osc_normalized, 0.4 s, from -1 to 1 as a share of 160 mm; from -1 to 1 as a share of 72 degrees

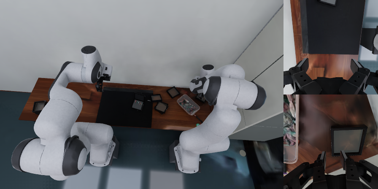R 420 -453 81, -13 -22 -97, 85 -52 0, 30. L 330 309 311, 1 2 -100, -100 0 -1, 85. Camera -178 17 1156, 47 3 -88, 7 -100 1

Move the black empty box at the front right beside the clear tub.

[0.001, 0.000, -0.180, 0.000, 0.000, 0.000, 0.30, 0.000, 0.000, 0.000, 0.000, 0.000, 0.000, -1.00]
